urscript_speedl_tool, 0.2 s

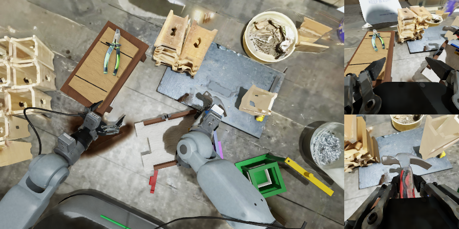R 156 837 90, 31 84 44, 82 0 -58, 33. L -218 772 97, 45 57 69, 84 -1 -54, 101. Camera 1003, 0 100 9, 100 0 0

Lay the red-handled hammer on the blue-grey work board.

speedl(in_tool([0.155, -0.002, 0.149, 0.32, 0.01, -0.40]), a=5) # right
rq_move(255) # right
speedl(in_tool([0.000, 0.000, 0.000, 0.00, 0.00, 0.00]), a=5) # left
rq_move(0) # left
